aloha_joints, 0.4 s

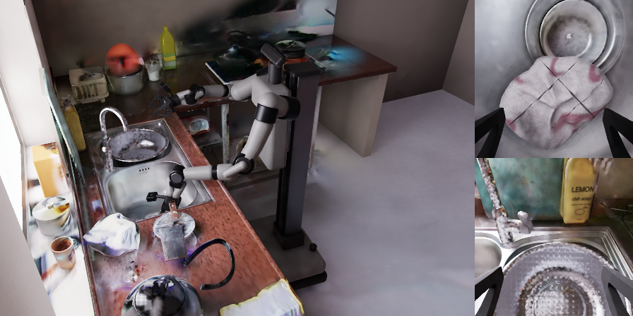R joints 31 62 43 -143 73 26 12, 518 -323 174, 98 9 -20, 9 -100 0, 89. L joints -22 6 -27 -71 14 68 -6, 558 86 -158, 23 -12 -97, -45 -89 0, 90. Torso joints 551. Base. Camera 726 1520 1126, -27 -78 -56, -94 33 0
[-0.376, 0.109, -0.473, -1.240, 0.237, 1.183, -0.113, 1.00, 0.537, 1.075, 0.757, -2.500, 1.266, 0.451, 0.204, 0.99, 0.551, 0.000, 0.000, 0.000]

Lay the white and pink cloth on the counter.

[-0.390, 0.067, -0.470, -1.131, 0.190, 1.119, -0.141, 0.99, 0.537, 1.075, 0.757, -2.500, 1.266, 0.451, 0.204, 0.99, 0.551, 0.000, 0.000, 0.000]
